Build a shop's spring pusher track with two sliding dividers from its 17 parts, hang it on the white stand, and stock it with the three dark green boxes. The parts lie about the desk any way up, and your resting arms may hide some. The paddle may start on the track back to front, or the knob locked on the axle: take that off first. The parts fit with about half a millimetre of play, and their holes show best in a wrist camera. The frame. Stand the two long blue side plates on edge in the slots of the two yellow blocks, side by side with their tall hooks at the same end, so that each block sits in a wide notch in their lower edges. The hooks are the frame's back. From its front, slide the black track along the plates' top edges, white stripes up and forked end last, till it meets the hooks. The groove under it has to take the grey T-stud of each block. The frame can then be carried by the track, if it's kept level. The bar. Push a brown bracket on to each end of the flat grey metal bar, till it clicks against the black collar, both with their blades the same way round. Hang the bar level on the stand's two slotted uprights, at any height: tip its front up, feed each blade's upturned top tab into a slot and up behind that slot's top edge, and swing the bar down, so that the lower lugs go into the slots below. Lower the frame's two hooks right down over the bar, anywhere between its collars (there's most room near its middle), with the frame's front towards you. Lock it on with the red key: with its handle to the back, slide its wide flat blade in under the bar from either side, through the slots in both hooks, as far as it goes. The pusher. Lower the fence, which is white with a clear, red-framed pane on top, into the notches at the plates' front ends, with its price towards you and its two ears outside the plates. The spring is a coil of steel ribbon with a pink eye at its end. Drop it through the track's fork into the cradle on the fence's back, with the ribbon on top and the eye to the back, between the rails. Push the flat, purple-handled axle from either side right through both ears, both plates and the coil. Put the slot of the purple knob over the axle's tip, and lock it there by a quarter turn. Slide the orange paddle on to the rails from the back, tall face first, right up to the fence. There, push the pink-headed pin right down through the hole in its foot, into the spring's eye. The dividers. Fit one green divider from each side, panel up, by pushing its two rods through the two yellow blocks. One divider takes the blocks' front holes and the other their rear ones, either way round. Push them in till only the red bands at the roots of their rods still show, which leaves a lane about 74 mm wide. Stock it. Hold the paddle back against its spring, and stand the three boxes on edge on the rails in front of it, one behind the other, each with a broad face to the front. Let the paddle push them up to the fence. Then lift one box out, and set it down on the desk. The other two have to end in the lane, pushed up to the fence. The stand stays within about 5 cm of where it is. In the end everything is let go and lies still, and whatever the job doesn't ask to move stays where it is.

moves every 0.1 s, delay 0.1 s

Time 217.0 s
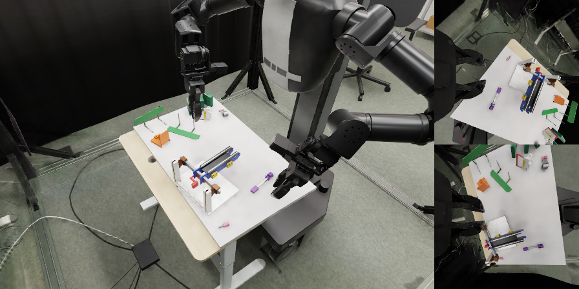C544 R479683475499598481536483408024e481612570 L550702397460591515535500593038e650614394

R497500527501504497500
R497499532500505496500
R495500540502507496500
R497500527501505498500
R497500527501504498500
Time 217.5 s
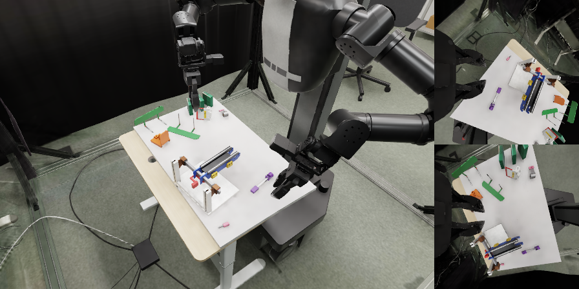C544 R478684489504598482527482405024e484604582 L550702397460591515535500593038e650614394

R497499533501505496500
R494500540502507496500
R496500528502505498500
R498502528502504498500
R499504532501505496500
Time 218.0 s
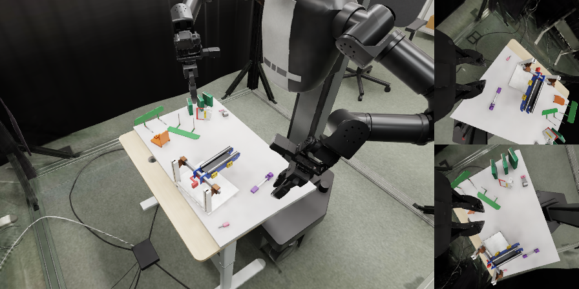C544 R477684504509598482516481403024e490594593 L550702397460591515535500593038e650614394

R496506540502507496500
R497505528502505497500
R498510527502504497500
R499516529501505497500
R497520537503506496500
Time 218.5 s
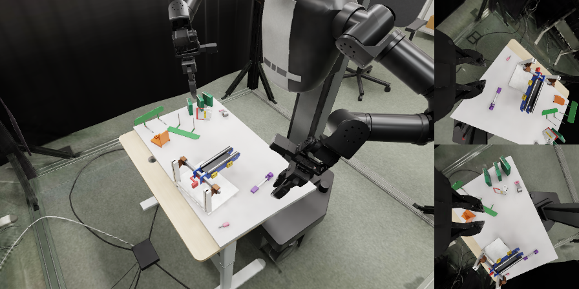C544 R476688518513597482505481402024e493587598 L550702397460591515535500593038e650614394

R499514526503503497500
R498518522502503498500
R499524523501504497500
R499529529503505497500
R499520520502503498500
